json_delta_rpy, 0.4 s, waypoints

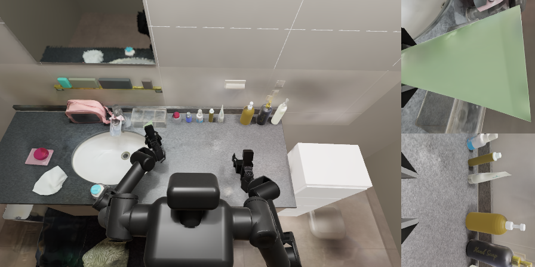R 382 -241 139, 84 3 -54, 3 -100 0, 51. L 538 276 55, 77 34 -54, 40 -92 0, 37. Camera -96 -19 1235, 48 0 -87, 3 -100 2

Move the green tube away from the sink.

{"right": {"position": {"x": 0.1, "y": 0.1, "z": -0.2}}, "left": {"position": {"x": 29.3, "y": -145.3, "z": -2.2}, "rotation": {"roll": -0.2, "pitch": -0.3, "yaw": -23.6}, "grip": 0.20}}
